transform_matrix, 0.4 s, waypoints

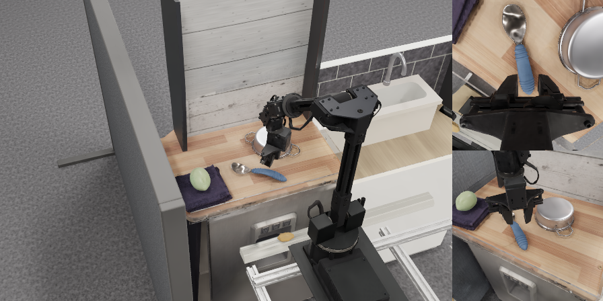R 254 29 61, 3 2 -100, 66 -75 0, 29. Camera -561 416 978, 67 -23 -71, -33 -95 0
matrix: 0.749 0.661 0.032 0.254 0.661 -0.750 0.024 0.029 0.040 0.003 -0.999 0.061; gripper: 0.029

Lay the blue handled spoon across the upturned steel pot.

matrix: 0.649 0.761 -0.002 0.252 0.761 -0.649 0.006 0.040 0.004 -0.005 -1.000 0.055
